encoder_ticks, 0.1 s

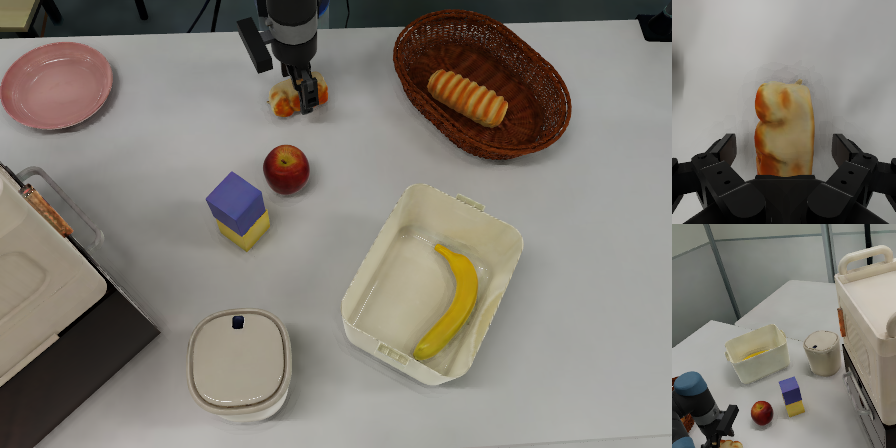R joints -193 -84 135 -141 -90 52, 412 44 42, 0 0 -100, -91 -42 0, 85. Camera 1063 111 862, -43 1 -90, -2 100 2
-145,1096,3584,438,1024,2641,85

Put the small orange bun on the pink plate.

-146,1095,3583,440,1024,2641,81
